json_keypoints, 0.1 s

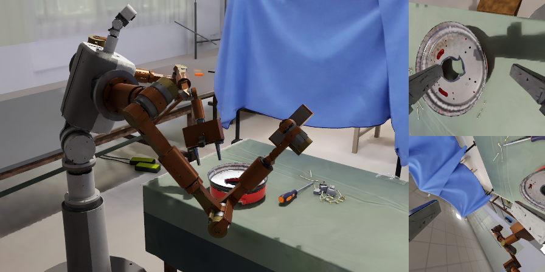R 697 -404 341, 62 72 -31, -63 23 -74, 84. L 511 -91 125, 1 -51 -86, -73 58 -35, 83. Base. Head -17 48. Camera -223 -1735 884, 37 86 -34, 92 -40 0
{"right": {"points": [622.9, -490.4, 378.3, 730.1, -415.5, 379.7, 664.1, -391.8, 302.9]}, "left": {"points": [510.4, -29.5, 227.9, 473.3, -60.7, 106.7, 548.6, -120.6, 142.6]}, "base": [0.0, 0.0, 0.000], "head": [-0.290, 0.836]}

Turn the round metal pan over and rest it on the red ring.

{"right": {"points": [623.0, -490.4, 378.8, 730.2, -415.4, 380.0, 664.2, -391.9, 303.1]}, "left": {"points": [510.6, -29.1, 230.8, 473.2, -60.0, 109.4, 549.3, -120.4, 145.5]}, "base": [-0.1, 0.1, 0.000]}
